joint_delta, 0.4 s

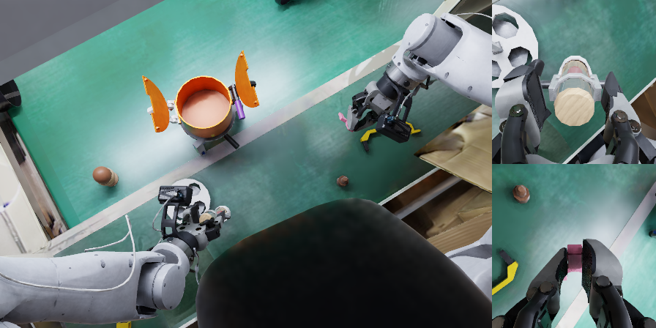R joints 15 -23 -34 -79 -124 -32 -76, 341 -314 173, -27 62 -74, 63 69 35, 13. L joints -32 -65 70 -136 -54 12 36, 274 75 151, 38 -52 -77, -39 -84 38, 51. Camera 192 19 1037, 18 -7 -98, -37 -93 0

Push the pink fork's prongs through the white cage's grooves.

R494508497456606457506487 L492503558500640479566483
